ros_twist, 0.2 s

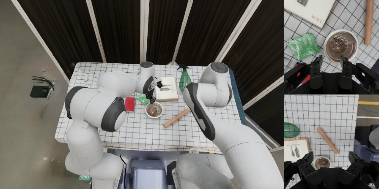R 336 -256 324, 2 0 -100, -100 1 -2, 85. L 450 -11 130, -15 -11 -98, -84 -51 18, 44. Camera -86 44 1150, 49 0 -87, 2 -100 1

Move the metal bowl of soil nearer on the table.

right_twist: {linear: {x: 0.000, y: 0.000, z: 0.000}, angular: {x: 0.00, y: 0.00, z: 0.00}}
right_gripper: {position: 0.085}
left_twist: {linear: {x: 0.003, y: -0.001, z: -0.030}, angular: {x: 0.00, y: 0.00, z: 0.00}}
left_gripper: {position: 0.044}
